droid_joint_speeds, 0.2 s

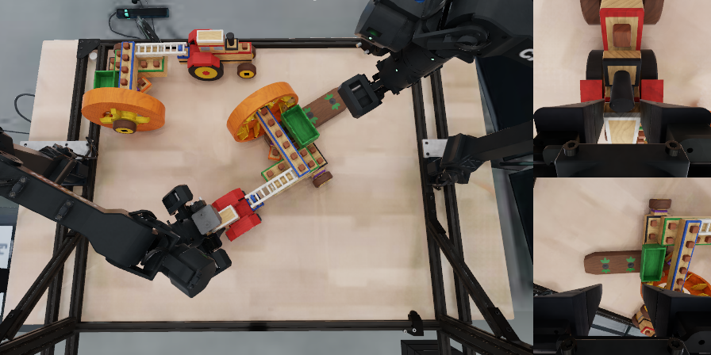R joints -21 81 89 -86 1 36, 100 -220 253, 8 17 -98, -53 84 10, 44. L joints -31 104 76 -47 -27 -58, -134 87 118, 27 -44 -85, 85 52 0, 31. Camera -172 -22 805, 20 0 -98, -1 -100 0

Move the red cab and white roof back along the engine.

[0.00, 0.00, 0.00, 0.00, 0.00, 0.00, 0.42, -0.16, -0.09, -0.10, -0.06, -0.05, -0.16, 1.00]
